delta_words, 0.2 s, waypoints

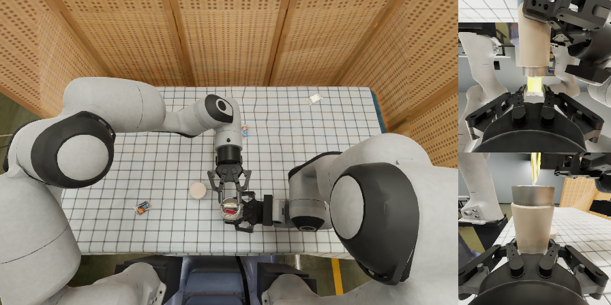R -11 790 92, -96 26 9, 9 0 100, 60. L -4 651 107, 2 -1 -100, 100 0 2, 38. Camera 854, -1 93 36, 100 1 0

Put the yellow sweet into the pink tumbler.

R right 0 tipaway 0 close 40 L down 8 away 1 tipaway 0 close 38
